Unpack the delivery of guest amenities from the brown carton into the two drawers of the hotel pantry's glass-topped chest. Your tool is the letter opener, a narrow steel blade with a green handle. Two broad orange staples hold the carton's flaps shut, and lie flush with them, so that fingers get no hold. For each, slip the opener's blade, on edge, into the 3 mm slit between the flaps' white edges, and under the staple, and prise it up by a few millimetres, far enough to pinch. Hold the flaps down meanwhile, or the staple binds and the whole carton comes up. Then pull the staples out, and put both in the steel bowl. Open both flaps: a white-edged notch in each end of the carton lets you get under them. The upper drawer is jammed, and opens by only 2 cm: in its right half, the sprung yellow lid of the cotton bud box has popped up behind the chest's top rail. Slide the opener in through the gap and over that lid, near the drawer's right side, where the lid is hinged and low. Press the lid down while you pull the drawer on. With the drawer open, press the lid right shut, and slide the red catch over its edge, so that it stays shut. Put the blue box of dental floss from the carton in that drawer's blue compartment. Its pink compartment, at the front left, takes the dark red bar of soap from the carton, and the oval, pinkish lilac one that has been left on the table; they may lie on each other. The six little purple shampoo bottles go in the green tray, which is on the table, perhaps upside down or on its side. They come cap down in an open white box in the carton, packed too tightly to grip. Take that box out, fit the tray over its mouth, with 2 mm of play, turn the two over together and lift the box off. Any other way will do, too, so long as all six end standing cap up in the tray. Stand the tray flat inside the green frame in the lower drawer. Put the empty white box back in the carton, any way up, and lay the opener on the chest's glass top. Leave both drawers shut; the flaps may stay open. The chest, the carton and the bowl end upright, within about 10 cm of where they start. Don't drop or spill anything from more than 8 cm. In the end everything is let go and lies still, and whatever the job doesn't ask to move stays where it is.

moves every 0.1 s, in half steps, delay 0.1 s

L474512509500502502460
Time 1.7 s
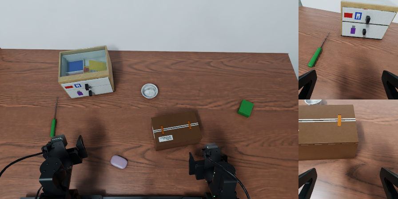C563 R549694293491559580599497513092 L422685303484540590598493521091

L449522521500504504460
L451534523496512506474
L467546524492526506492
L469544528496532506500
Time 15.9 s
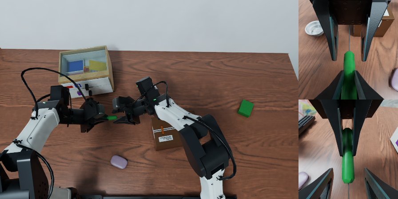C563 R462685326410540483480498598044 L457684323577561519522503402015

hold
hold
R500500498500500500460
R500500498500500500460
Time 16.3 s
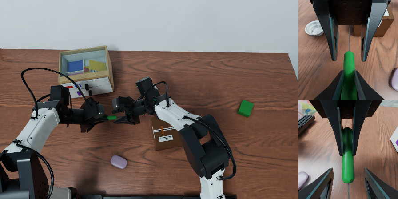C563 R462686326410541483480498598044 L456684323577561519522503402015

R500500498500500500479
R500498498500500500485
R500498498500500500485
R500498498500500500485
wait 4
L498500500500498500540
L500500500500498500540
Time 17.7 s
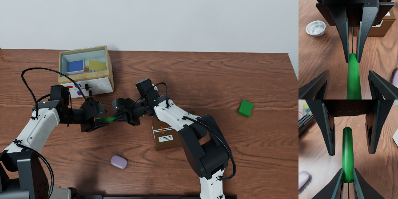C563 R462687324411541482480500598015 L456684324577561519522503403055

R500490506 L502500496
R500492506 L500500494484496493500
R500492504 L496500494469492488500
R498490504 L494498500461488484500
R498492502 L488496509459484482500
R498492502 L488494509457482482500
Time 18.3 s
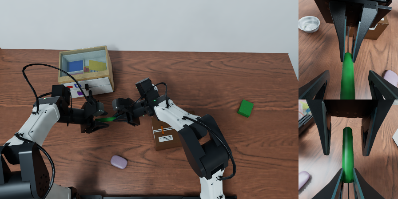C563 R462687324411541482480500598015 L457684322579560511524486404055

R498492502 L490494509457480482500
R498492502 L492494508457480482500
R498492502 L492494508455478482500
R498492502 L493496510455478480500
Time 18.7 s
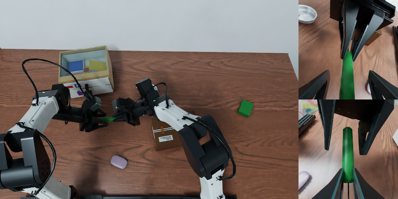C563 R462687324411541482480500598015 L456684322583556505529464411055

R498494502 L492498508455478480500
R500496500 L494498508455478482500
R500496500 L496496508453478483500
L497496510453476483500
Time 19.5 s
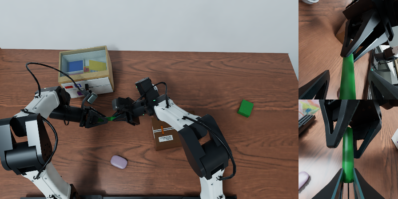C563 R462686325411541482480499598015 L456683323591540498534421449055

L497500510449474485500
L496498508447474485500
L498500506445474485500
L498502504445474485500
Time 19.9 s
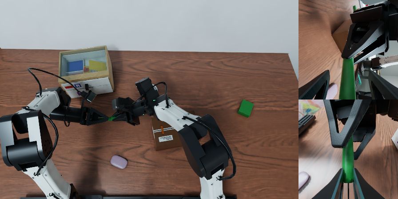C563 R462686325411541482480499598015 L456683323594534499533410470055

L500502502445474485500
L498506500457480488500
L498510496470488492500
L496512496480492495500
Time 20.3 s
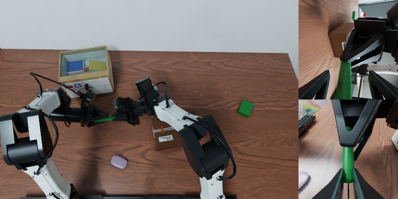C563 R462686325411541482480498598015 L457682325596529502529405493055

L496512494486494497500
L496510494490496497500
L496510494492496498500
L496510494494498498500
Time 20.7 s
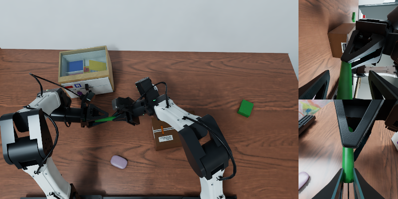C563 R462686325411541482480498598015 L457683325596527502528404499055

L498506496
L498504498
hold
hold
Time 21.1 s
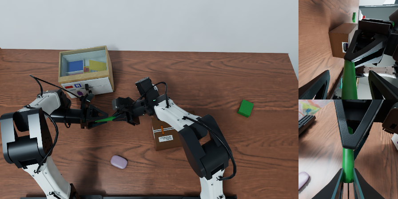C563 R462686325411541482480498598015 L456684325596527503527404502055

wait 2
L502500496500500500460
L502500494500500500460
L502500496500500500465
L500500498502500502483
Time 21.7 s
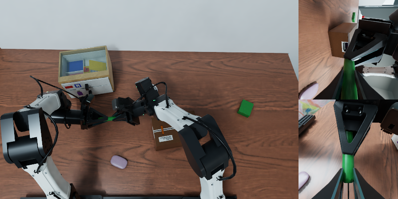C563 R462686325411541482480499598015 L456684324596526503526403503016

L500500498502500502485
L500498498502500502485
L500498498502502504485
hold
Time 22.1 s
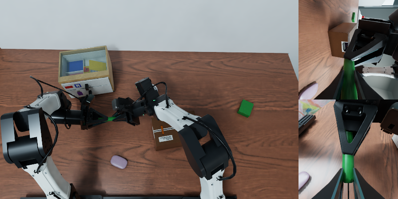C563 R462686325411541482480499598015 L456684324597526503526403504015

R500498502500500502535
R500498502500500502535
R500500500500500502525
L500494502
R502504502 L500494502
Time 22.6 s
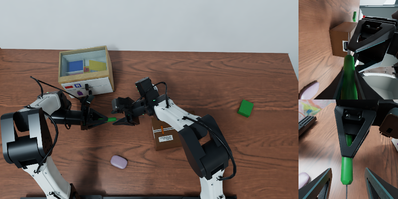C563 R461685325410540482479498598049 L456684323596527502527404504015

R502506500 L500494502
R526496505 L500496504
R551484511 L500496504
R574480504502502494500
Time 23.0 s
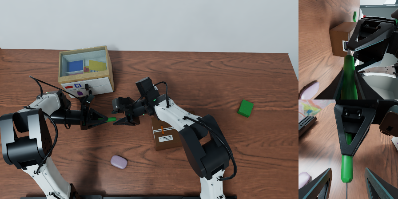C563 R463685325411541481480500598049 L456684323596527502527404503015

R580476496510498491500 L500498504
R558480491514496495500
R555494481517494489500
R562512467513496481500
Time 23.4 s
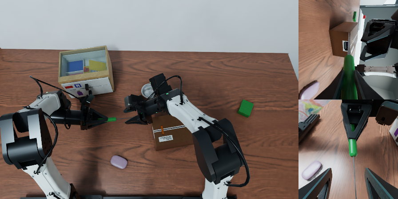C563 R474681324412544482482503598049 L456684323596527502527404503015

R572522458513496475500
R578532454512498469500
R581540451512498465500
R582542453510498465500
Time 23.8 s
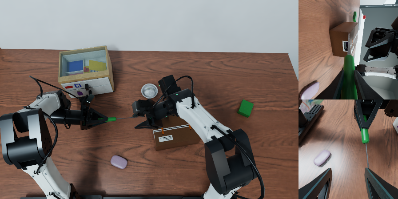C563 R485679317417554484481500598049 L456684323596528502527404503015

R586544457510498459500
R590548461509498453500
R569544472506498462500
R561544485506498462500 L506472492
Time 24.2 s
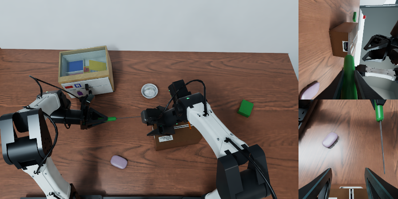C563 R497680312428568488482498598049 L456684324596528502528404503015

R557546489504498460500 L509444483500500502490
R554544491502498462500 L509434481
R550540503504500460500 L526442469497502512490
R547536515504500456500 L544460458489504521490
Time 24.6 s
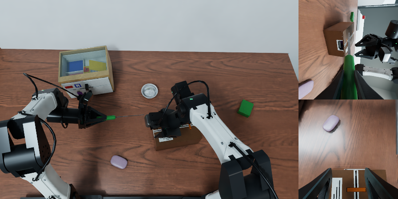C563 R503683310438578490482498598049 L457677322596528503528404501015

R539530520504500460500 L546474453483504521490
R534530528504500460500 L551490441469502524490
R533538524500500458500 L549506443465500526490
R529542522496500458500 L549510441465500528490
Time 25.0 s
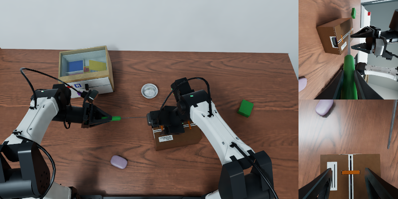C563 R509684314453588496483496598049 L465667317592539501539408495015

R523538513494500468500 L540518454469498524490
R516534505495500478500 L532530464473496519490
R512530497493500484500 L526538471475494515490
R508526496491500488500 L521534473477496513490
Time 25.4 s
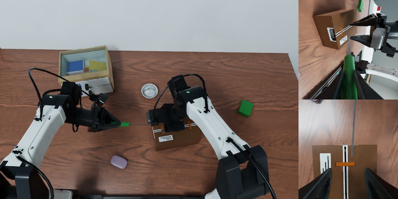C563 R511686317463593497483496598049 L472666312588548497548412498015

R506526494491500490500 L513528477479496511490
R506526494491500490500 L509530483484496509490
R504522494492500492500 L507532488488496507490
R504514496494500494500 L507534488488498505490
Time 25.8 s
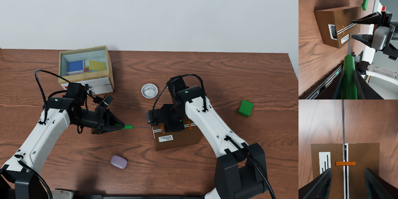C563 R512688317466594496483498599049 L476668311586551496551414503015

R502506498 L507536486488498505490
L509536487488500505490
L505534486488500505490
L503528486488498503490
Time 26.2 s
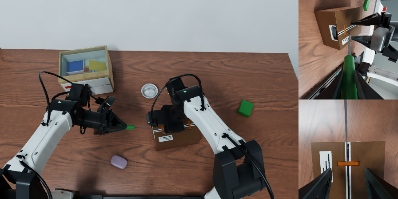C563 R512690316468594494483501599049 L477670311585552496552415504015

L499528486488498503490
L499526486488500503490
L499524486490500503490
L499524486492500502490
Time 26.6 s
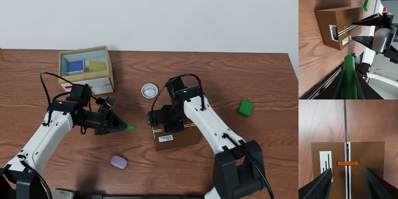C563 R512689316468594494483501599049 L477671311585552496552415505015

L499520488492500502490
L500512496
L500506498
L500506500
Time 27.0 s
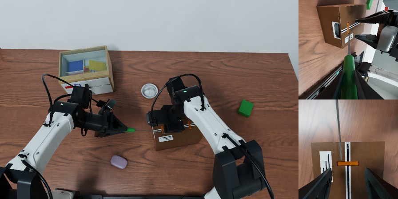C563 R512689316468594494483501599049 L477673309585552494553415508015

L500506500
L500504500
L500504500
hold
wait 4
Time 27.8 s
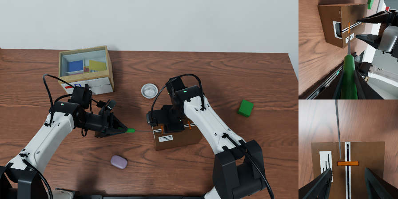C563 R512689316468594494483501599049 L477673309585553494553416508015

R496514498 L498500502
R496524498 L496500504500498500490
R496534494 L494500506
R499538490 L494498506
R505540482494500496500 L492498508502496500490
R509536481494500494500 L490496509
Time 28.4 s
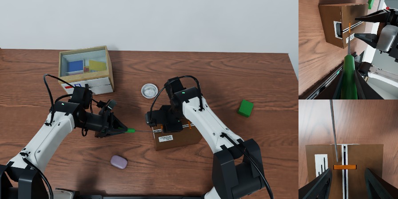C563 R511691317467594495483499598049 L477674309585553494553416509015

R511532483494500494500 L490496509502496500490
R513532485494500494500 L490496509
R515536485494500492500 L490496509
R515536485494500492500 L490496509
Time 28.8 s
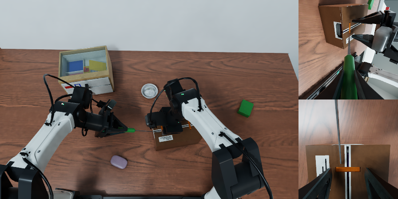C563 R511693316468594494482501598049 L477674309585553494553416509015

R513530489494500492500 L492496508
R511526489496500494500 L492496508
R512524491496500494500 L494496506
R512524491496500494500 L496496504
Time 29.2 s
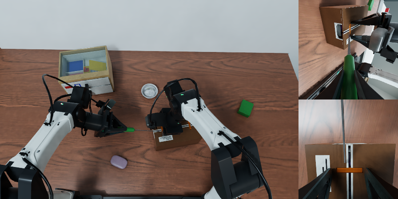C563 R511695316469595493482502598049 L477674310585553495553416509015

R512524491496500494500 L498496502
R512524491496500494500
R512524491496500494500
R511524489496500494500
R511524489496500494500
R511522489496500494500
R511522489496500494500
R511524489496500494500
R511524489496500494500
R511522489496500494500
R511524489496500494500 L500498504502498500490
R512522491496500494500 L500498506500496500490
R511522489496500494500 L500498504
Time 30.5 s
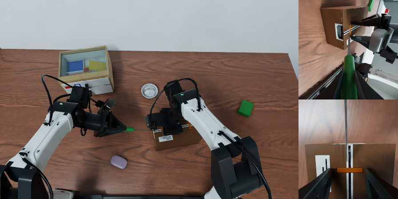C563 R511695316469595493482502598049 L476674310585553496553416509015

R512522491496500494500 L500498504
R511522489496500494500 L500498504
R512522491496500494500 L500496502
R512522491496500494500 L500496502
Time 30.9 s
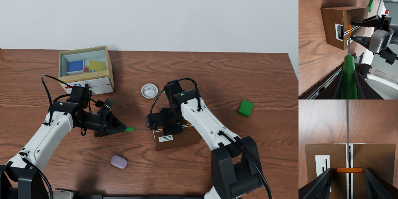C563 R511695316469595493482502598049 L476674311585553496553416511015

R512524491496500494500
R511524489496500494500
R512522491496500494500
R511522489496500494500
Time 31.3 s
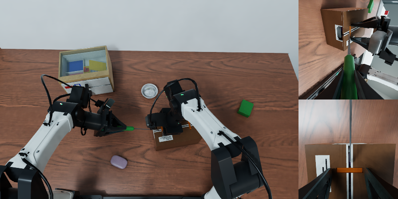C563 R511695316469595493482502598049 L476673311585553497553416511015

R511522489496500494500
R512522491496500494500
R511524489496500494500
R511522489496500494500
R511522489496500494500
R511524489496500494500
R512522491496500494500 L500508500498502500490
R512522491496500494500 L500514500494502502490
R512522491496500494500 L500514502
R512522491496500494500 L500520502492502502490
R512522491496500494500 L500526502490502501490
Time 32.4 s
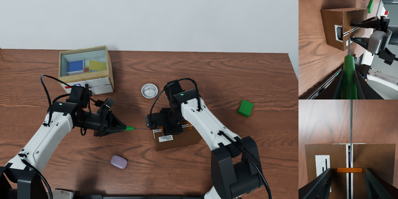C563 R511695316469595493482502598049 L476673311585553497553416511015

R512522491496500494500 L500524502490502501490
R511524489496500494500 L500518502492502500490
R511522489496500494500 L500514500
R512522491496500494500 L500512500
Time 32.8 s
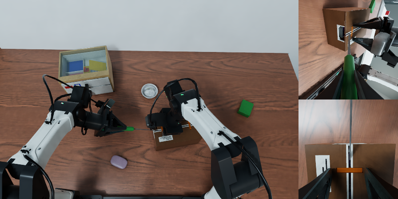C563 R511695316469595493482502598049 L476675311585553496553416513015

R511522489496500494500 L500512500
R512522491496500494500 L500512498502506502490
R511524489496500494500 L500510498508510502490
R512522491496500494500 L500504498510508501490
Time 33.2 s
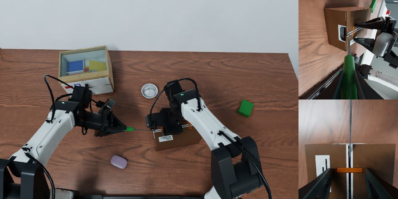C563 R511695316469595493482502598049 L476676311584553495553416512015

R511524489496500494500 L500504500506506500490
R512522491496500494500
R511522489496500494500
R511522489496500494500
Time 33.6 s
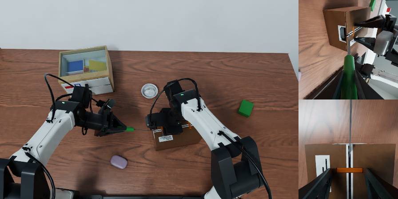C563 R511695316469595493482502598049 L476676311584554495554416508015

R511522489496500494500
R512522491496500494500
R511524489496500494500
R512522491496500494500
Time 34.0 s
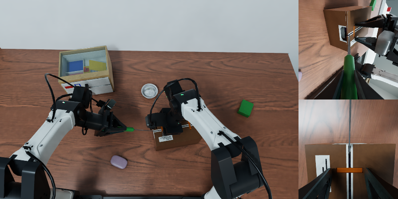C563 R511695316469595493482502598049 L476677311584554494554416507015

R511522489496500494500
R511522489496500494500
R512522491496500494500
R512522491496500494500
R512522491496500494500 L506498502
R511522489496500494500 L510498503
R511522489496500494500 L514500503500498502490
R512524491496500494500 L516500505
R512522491496500494500 L520502505
R511522489496500494500 L520502505498498504490
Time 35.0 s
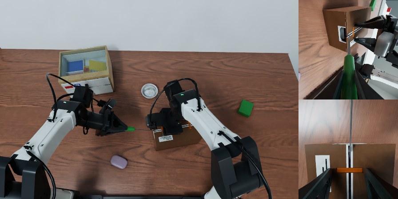C563 R511695316469595493482502598049 L477677312584554494554416508015

R511522489496500494500 L522504505498498506490
R511522489496500494500 L524504507498496506490
R512522491496500494500 L526504507498496506490
R512522491496500494500 L526504507498496506490
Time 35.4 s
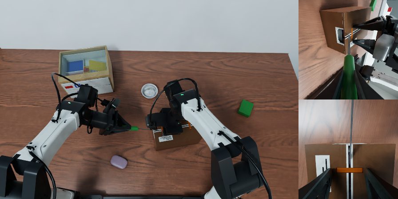C563 R511695316469595493482502598049 L481677312584554494555417508015

R512522491496500494500 L516504505498496506490
R512522491496500494500 L508504504498496504490
R512522491496500494500 L508498506500498496490
R511524489496500494500 L510492505503500486490
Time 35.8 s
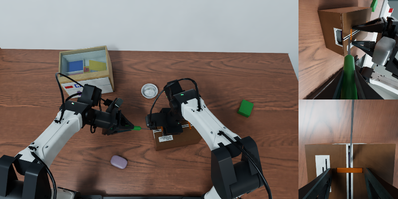C563 R511695316469595493482502598049 L483677313583555494556417510015

R512522491496500494500 L506498504505500480490
R511524489496500494500 L502506496505500474490
R511522489496500494500 L498506492502500468490
R511522489496500494500 L496502492502500468490
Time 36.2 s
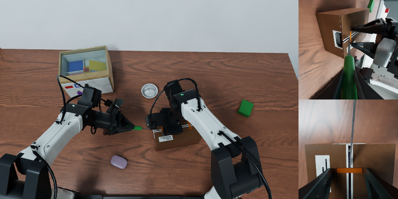C563 R511695316469595493482502598049 L483679313585552495552415507015

R511522489496500494500 L498498492502502472490
R511522489496500494500 L498496492502502472490
R512522491496500494500 L496494492504502472490
R511522489496500494500 L498492492505502474490
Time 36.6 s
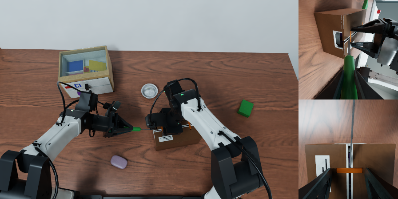C563 R511695316469595493482502598049 L482682313591542497543410508015

R511524489496500494500 L498486492505502476490
R511522489496500494500 L498482492505504476490
R511522489496500494500 L498478492505504476490
R511524489496500494500 L500476492505504478490
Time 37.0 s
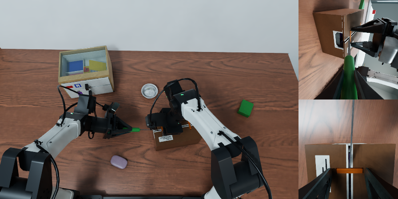C563 R511695316469595493482502598049 L481683313593538498538408508015

R511524489496500494500 L502474492505504480490
R511524489496500494500 L502474492505504480490
R511522489496500494500 L502474492505504482490
R511522489496500494500 L502474494505504482490
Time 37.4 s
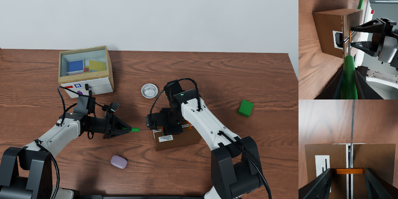C563 R511695316469595493482502598049 L480683313593536498536407508015

R511522489496500494500 L504474494505504482490
R511522489496500494500 L504476494505504484490
R511524489496500494500 L504474494503504486490
R511522489496500494500 L506474494503504486490
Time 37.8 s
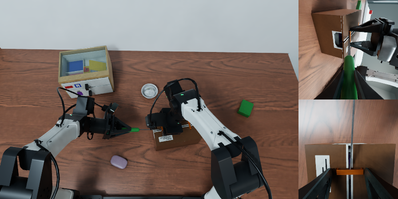C563 R511695316469595493482502598049 L480683313594534498534406507015

R511524489496500494500 L506478494503504488490
R511524489496500494500 L506478494501504490490
R511522489496500494500 L508478494501504490490
R511522489496500494500 L506480494502504492490
